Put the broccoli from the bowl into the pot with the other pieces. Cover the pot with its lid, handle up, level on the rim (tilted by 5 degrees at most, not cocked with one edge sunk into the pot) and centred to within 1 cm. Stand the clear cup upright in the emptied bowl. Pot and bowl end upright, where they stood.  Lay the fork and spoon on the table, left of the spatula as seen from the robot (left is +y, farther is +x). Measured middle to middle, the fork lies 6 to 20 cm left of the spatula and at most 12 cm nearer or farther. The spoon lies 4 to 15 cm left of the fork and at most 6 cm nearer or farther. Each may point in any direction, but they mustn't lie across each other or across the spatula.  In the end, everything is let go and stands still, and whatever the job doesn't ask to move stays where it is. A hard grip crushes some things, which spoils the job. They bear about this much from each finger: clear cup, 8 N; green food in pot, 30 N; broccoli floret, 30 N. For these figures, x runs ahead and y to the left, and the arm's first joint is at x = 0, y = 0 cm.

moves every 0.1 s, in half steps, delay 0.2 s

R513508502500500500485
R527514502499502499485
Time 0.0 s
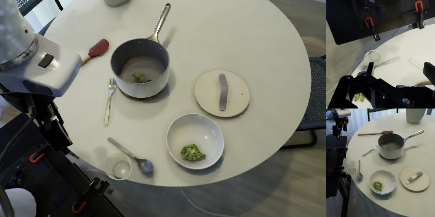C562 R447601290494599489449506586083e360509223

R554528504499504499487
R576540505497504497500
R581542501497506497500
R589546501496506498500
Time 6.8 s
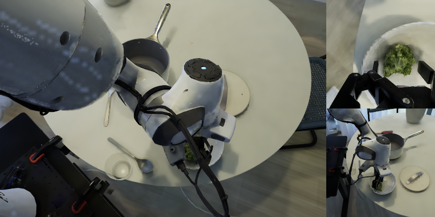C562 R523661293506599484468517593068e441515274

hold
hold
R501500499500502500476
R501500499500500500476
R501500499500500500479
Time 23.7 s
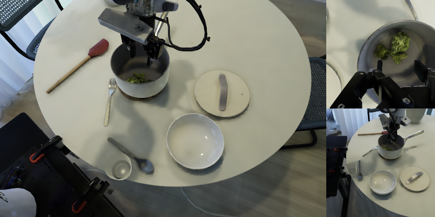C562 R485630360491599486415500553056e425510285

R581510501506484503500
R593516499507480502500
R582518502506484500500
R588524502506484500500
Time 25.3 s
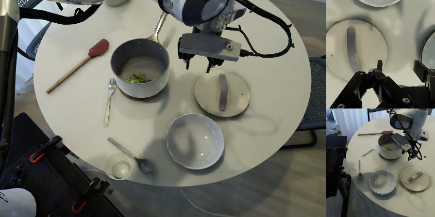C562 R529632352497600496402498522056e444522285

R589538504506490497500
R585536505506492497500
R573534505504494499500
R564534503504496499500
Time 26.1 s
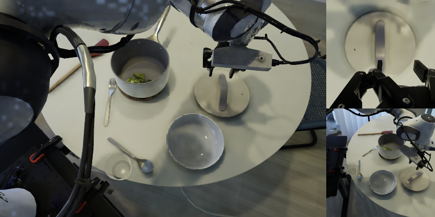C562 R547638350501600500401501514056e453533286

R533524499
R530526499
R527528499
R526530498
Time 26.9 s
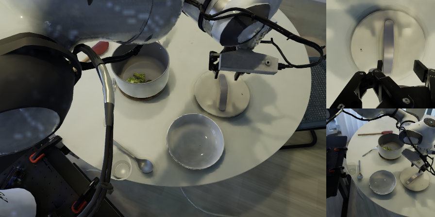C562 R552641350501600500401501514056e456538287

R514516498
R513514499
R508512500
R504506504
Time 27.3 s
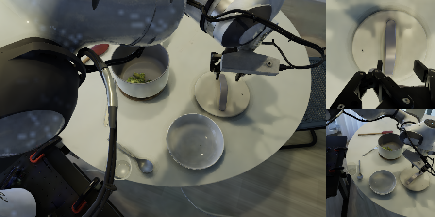C562 R553642350501600499401501514056e457539287

R500500506
R497496506
R494496503
R497496500
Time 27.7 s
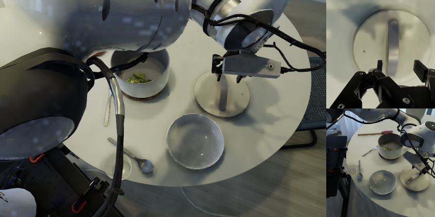C562 R554644350500600500401500514056e458541287

R497498497
R497498497
R497498497
R497498497
R496498498
R496498498
R496498498
R496498498
R496498498
R496498498
R496498498
R497498497
R497498497
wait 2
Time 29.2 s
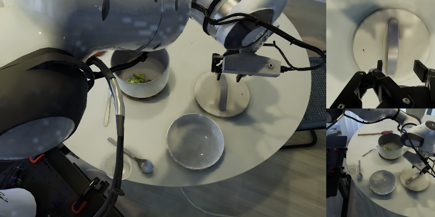C562 R554643350500600500401500514056e458541287

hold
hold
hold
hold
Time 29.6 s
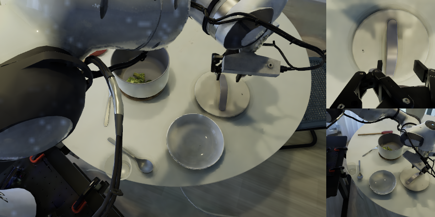C562 R553643350500600500401500514056e458541287

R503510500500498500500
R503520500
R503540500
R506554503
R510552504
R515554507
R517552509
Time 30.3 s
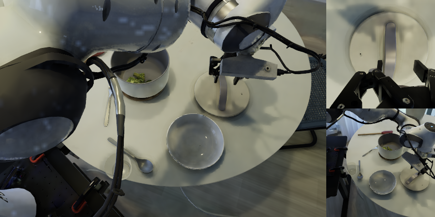C562 R552646349498600499401499514056e458541287

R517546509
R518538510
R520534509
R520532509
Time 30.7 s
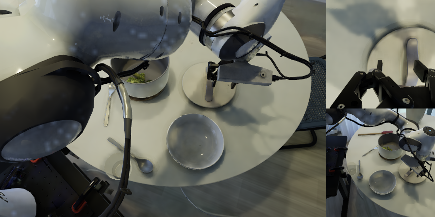C562 R552652349498600499401498513056e459543287

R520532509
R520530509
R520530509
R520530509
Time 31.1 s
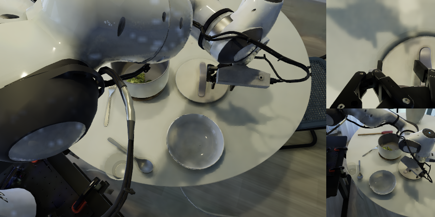C562 R551655349498600499401498513056e460545287

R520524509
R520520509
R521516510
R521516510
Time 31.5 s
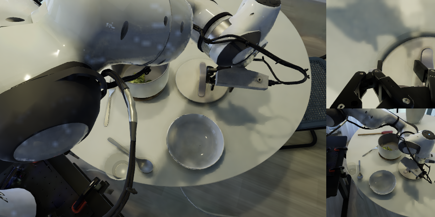C562 R551657349498600499401498513056e460546287

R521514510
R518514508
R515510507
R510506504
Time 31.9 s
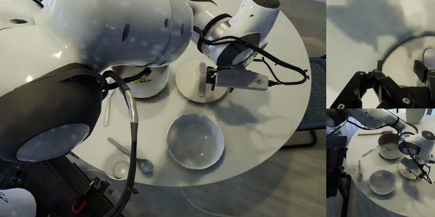C562 R552658349499600500401499513056e460547288

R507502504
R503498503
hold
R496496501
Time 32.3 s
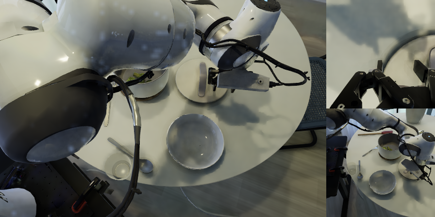C562 R554659350500600500401500513056e461549288

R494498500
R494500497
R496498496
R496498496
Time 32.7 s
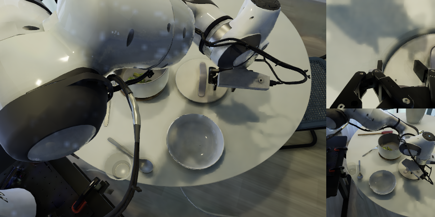C562 R554659350500600500401500513056e461549288

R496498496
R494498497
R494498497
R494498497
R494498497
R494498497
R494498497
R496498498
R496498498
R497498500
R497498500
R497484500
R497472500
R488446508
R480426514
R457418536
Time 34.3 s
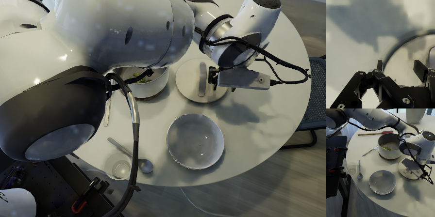C562 R554657350500600500401500513056e460548288

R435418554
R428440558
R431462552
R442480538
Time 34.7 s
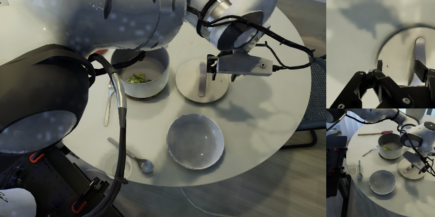C562 R550646354500600500401500511056e457541288

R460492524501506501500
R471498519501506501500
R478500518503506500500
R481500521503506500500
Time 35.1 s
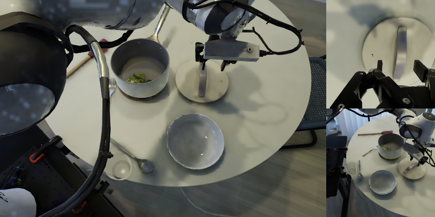C562 R542642360500600499400500510056e453536290

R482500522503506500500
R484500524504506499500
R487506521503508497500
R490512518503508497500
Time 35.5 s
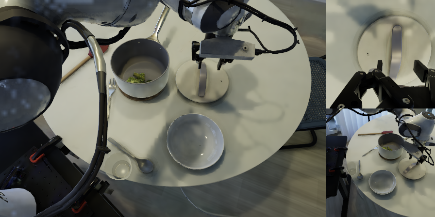C562 R539642361499600499400499510056e452535290

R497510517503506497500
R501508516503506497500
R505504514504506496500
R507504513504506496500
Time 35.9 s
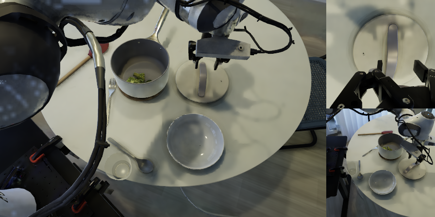C562 R537643362498600498401498510056e451535291

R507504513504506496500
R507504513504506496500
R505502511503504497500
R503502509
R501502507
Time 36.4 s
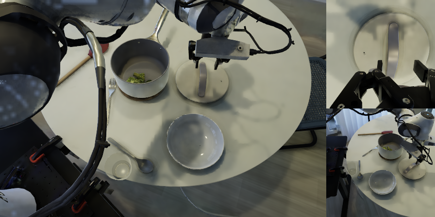C562 R537643363499600499401499512056e451535291

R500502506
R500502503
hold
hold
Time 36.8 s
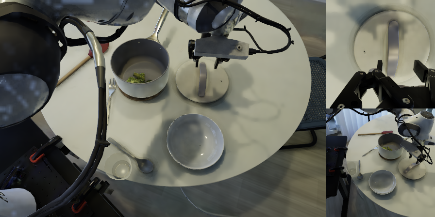C562 R537643364500600500401500513056e451535291

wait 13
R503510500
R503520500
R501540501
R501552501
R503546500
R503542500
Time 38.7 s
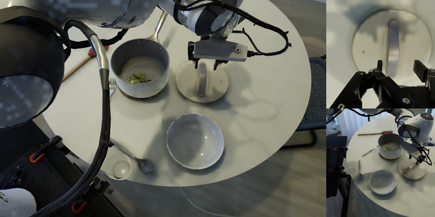C562 R537646364500600500401500513056e452536291

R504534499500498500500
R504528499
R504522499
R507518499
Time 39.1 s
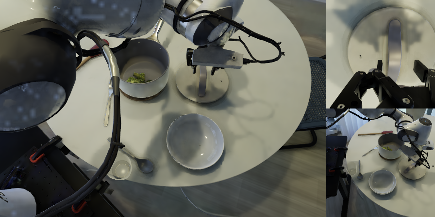C562 R537653364499600500401499513056e453539292

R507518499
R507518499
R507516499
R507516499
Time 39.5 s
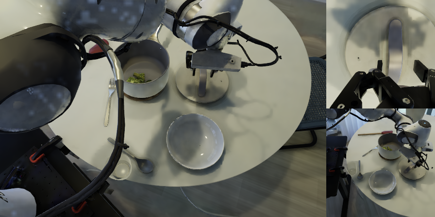C562 R536656364499600501401499513056e454541293

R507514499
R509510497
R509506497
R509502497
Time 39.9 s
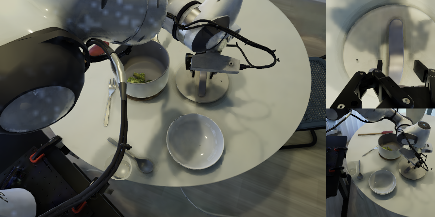C562 R536658364499600501401499513056e455542293

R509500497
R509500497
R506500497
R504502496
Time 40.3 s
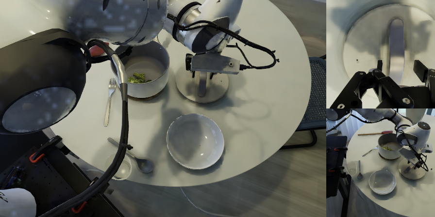C562 R537659364499600501401499513056e455542293

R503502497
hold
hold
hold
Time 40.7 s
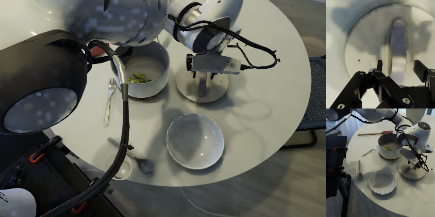C562 R537659364499600500401499512056e455543293

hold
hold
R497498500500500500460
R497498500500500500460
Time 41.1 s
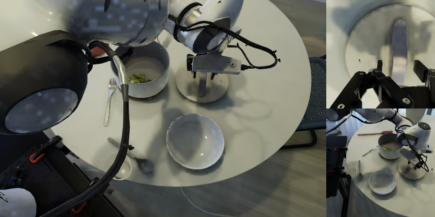C562 R538659364500600500401500512056e455543293

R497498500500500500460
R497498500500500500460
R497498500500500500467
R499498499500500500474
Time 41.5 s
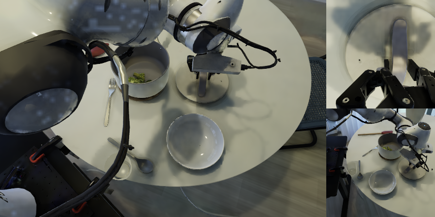C562 R538659364500600500401500512030e455543293

R499498499500500500474
R499498499500500500474
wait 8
R499484499
R497472500
R499438499
R497404500
R496364498
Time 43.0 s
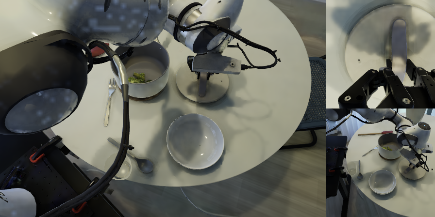C562 R538658364500600501401500512026e455542293

R493338498
R484326498
R477326499
R440352504498500504490
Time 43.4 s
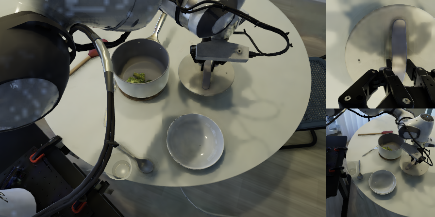C562 R539643364501600500401501512026e452536291

R408378505
R384422506
R374456501496502504490
R374476495496506504490
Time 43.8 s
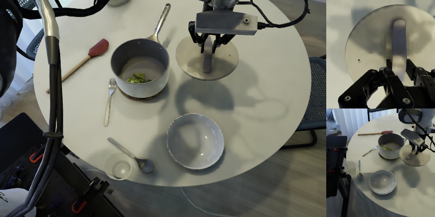C562 R533622365501600499401501510026e445526288

R380486493496506501490
R387490494497506500490
R391490496496506498490
R422486497499508499490
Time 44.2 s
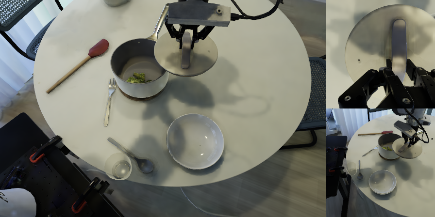C562 R516620365498600496400499509026e437517286

R424486498499508496490
R421486498499506496490
R414488499499506496490
R411490502499506496490
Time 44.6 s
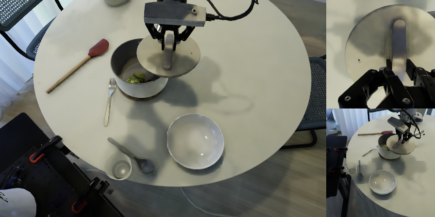C562 R504621365497600493400498509026e431513285

R419488502500506494490
R432488501500506494490
R452486499503506494490
R462488498503506494490
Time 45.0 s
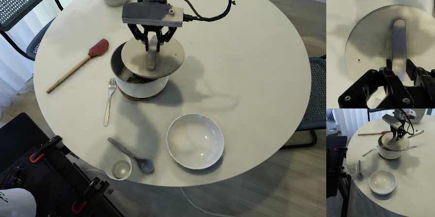C562 R491623365496600491400497509026e426509283

R469488499503506494490
R472488502502506496490
R473488506502506496490
R474488508503506494490
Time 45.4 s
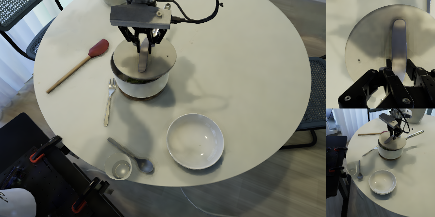C562 R486624364497600491400498509026e423508282

R481486509503506494490
R484488507503506494490
R487490507503504494490
R490490507503504494490
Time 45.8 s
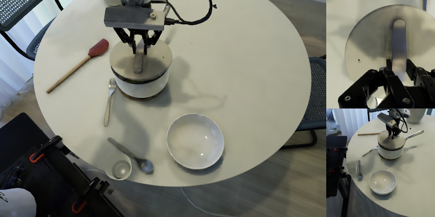C562 R483625364497599491400498510026e422507282

R493488507503504494490
R494486508503506494490
R496482507503506494490
R497480508502506496490
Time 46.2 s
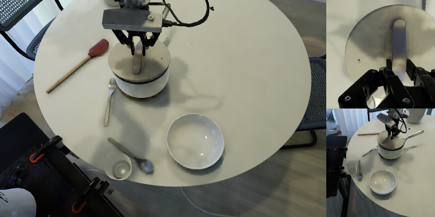C562 R481626364497600491400498509026e422507282

R497480508502504496490
R497480508502504496490
R498482507
R500488503
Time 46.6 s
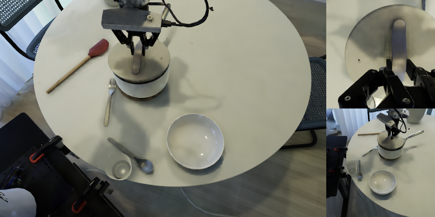C562 R481626365497600491401498510026e422507282

R501494499
R502500496
R502504496
R502504496
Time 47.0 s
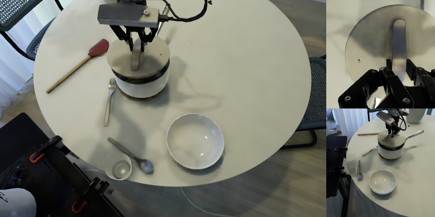C562 R481623366499600492401500511026e421506281

R501502499
R501502499
hold
hold
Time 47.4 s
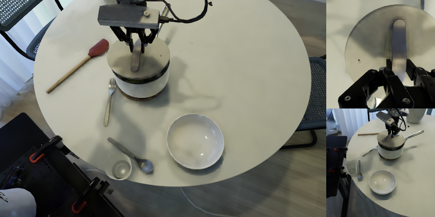C562 R481624365499600491401500512026e421506281

hold
R500510503
R500518503
R500526503
R503530506
R505530511
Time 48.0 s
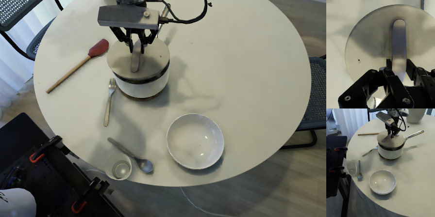C562 R481624364499600491401500512026e421506281

R505528514
R505524517
R507520519504502499490
R507518519507502499490
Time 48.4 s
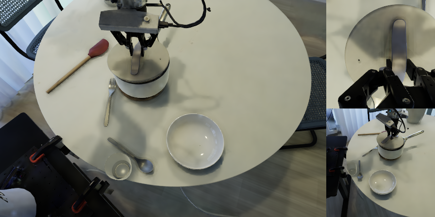C562 R480627364498600491401499511026e422507282

R505516517507502499490
R504518513508502500490
R501518510510502499490
R501520507511502500490
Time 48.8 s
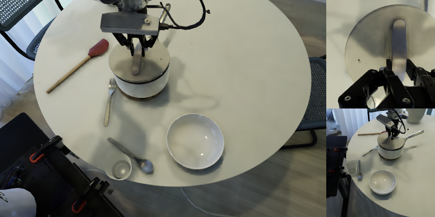C562 R481629366499600493401500511026e422507282

R498520504513502502490
R499518501513502502490
R499518499511500500490
R500514497508500500490
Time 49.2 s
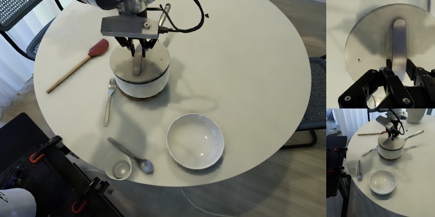C562 R481630367500600496401501512027e422507282

R500508500507498502490
R499506501506498503490
R499506501506498503490
R499506501
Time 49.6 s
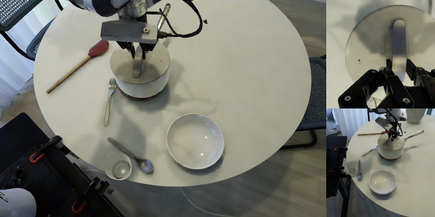C562 R481632366501600498401501513027e422507281

R499504501
R499504501
R499504501
R499504501
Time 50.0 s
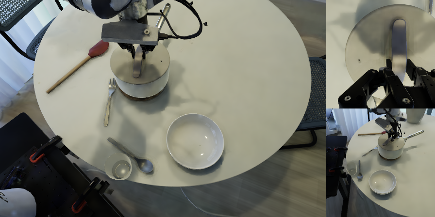C562 R481632366500600500401500512027e422507281

R499504501
R499504501
R499504501
R499504501
